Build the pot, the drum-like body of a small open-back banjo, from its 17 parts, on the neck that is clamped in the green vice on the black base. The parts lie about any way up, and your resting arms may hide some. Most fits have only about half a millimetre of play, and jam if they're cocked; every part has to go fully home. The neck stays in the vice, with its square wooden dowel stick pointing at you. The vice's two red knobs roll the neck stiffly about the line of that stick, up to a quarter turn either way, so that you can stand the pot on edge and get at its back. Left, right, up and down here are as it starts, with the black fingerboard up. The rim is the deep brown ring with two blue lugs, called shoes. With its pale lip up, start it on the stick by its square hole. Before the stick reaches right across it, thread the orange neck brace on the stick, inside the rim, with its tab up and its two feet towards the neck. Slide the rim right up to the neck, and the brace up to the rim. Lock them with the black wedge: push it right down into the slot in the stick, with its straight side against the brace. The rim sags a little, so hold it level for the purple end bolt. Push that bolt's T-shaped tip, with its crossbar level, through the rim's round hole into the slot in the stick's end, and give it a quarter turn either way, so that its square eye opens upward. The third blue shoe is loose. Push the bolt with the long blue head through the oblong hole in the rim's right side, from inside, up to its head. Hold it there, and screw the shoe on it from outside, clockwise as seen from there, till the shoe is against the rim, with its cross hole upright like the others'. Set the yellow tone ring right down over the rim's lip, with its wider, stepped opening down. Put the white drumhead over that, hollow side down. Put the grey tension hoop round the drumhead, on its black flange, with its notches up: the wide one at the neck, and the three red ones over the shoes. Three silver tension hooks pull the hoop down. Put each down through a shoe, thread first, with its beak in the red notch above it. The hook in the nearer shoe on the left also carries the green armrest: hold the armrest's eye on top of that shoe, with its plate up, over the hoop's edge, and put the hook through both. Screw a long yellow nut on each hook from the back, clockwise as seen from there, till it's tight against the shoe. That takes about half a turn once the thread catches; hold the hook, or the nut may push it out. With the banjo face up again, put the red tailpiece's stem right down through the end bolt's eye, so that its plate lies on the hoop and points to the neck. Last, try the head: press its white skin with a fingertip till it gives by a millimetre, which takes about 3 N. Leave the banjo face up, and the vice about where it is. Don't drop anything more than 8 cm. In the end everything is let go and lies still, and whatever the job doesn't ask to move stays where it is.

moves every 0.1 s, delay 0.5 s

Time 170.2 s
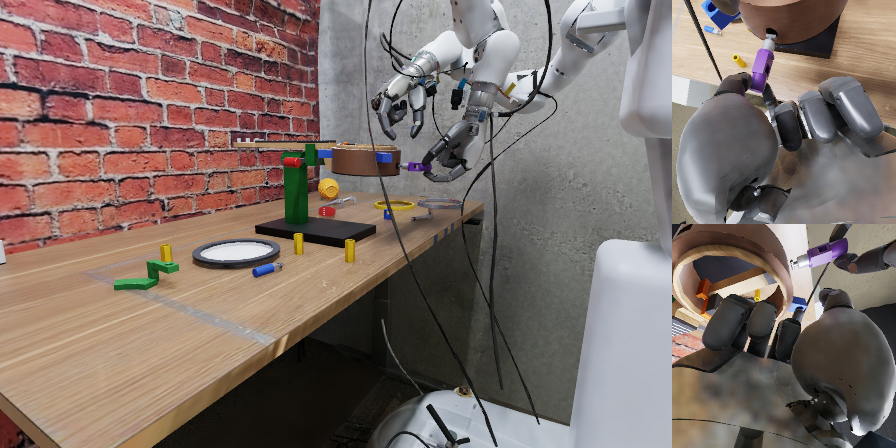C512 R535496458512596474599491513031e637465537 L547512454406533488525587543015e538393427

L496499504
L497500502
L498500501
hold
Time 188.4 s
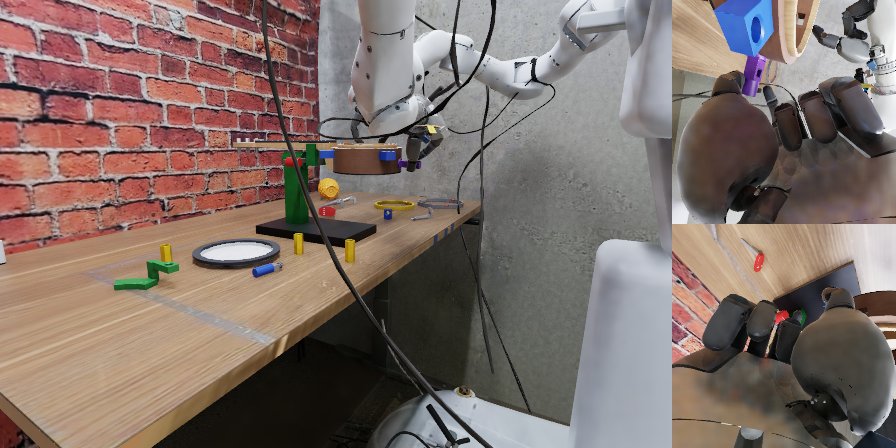C512 R523501509508597524597497477039e637456541 L542510461476562575556446563030e518430338

R510524510503503498500
R510527517506505498500
R514534519507506497500
R511525509503503497500
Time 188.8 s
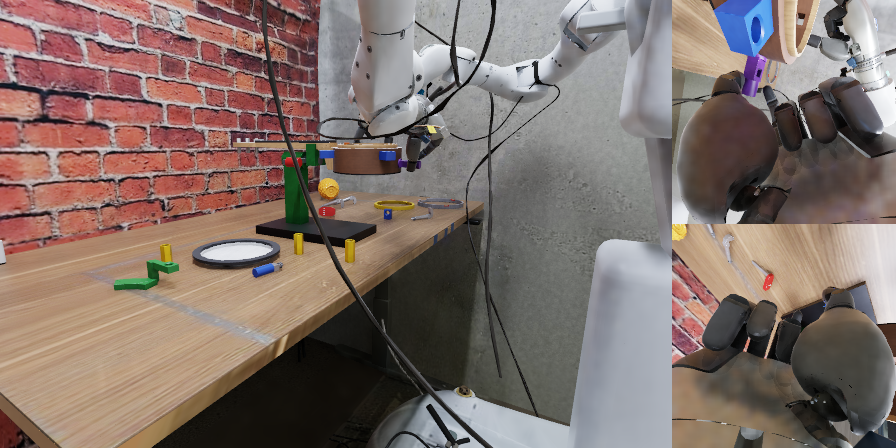C512 R526509515512594531596498471039e639458540 L542510461476562575556446563030e518430338

R510525509502502498500
R509526514504503499500
R512529515505504498500
R511525510503502498500
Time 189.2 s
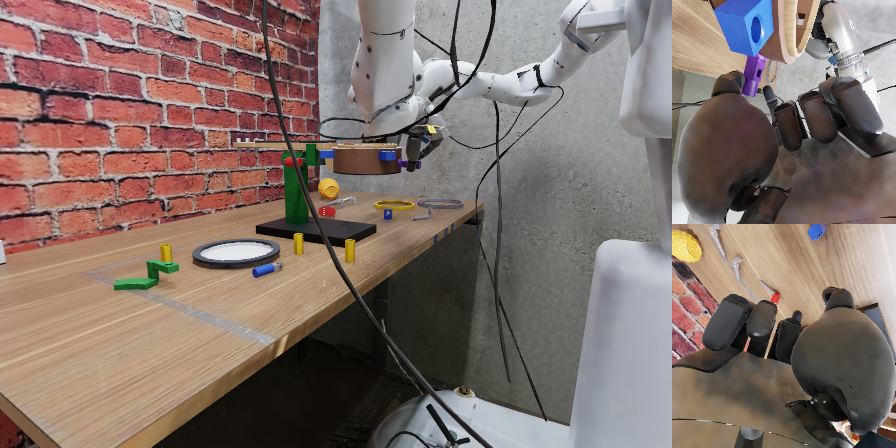C512 R529518522516591538594499465039e641460539 L542510461476562575556446563030e518430338

R507520507
R506516507501501499500
R505514507
R504512505
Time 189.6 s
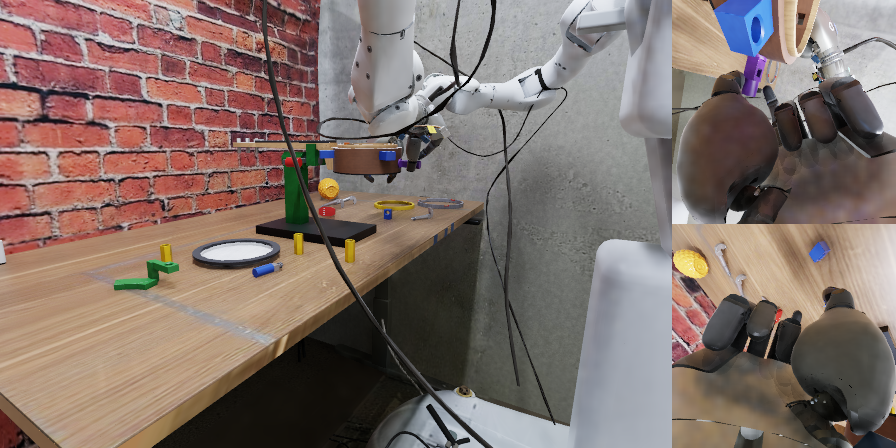C512 R533527528519589542592499461039e643463538 L542510461476562575556446563030e518430338

R503510504
R504509503
R504509503
R503509503501500500500
